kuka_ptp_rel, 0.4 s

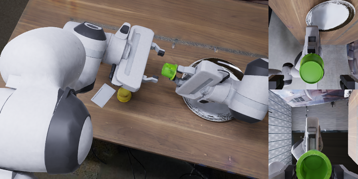R joints -61 80 75 -129 52 140 -9, 492 35 241, 0 97 26, 0 26 -97, 49. L joints 2 12 3 -131 -78 97 8, 495 96 262, -1 -97 -24, 100 -1 0, 77. Camera 76 66 1042, 38 9 -92, 24 -97 0

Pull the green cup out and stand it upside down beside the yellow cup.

R: PTP_REL {A1 0.12, A2 -0.24, A3 -0.06, A4 0.08, A5 0.32, A6 -0.17, A7 -0.19}
R: GRIP(47.6)
L: PTP_REL {A1 -0.98, A2 0.60, A3 -0.86, A4 0.18, A5 -1.33, A6 1.03, A7 0.02}
L: GRIP(78.0)
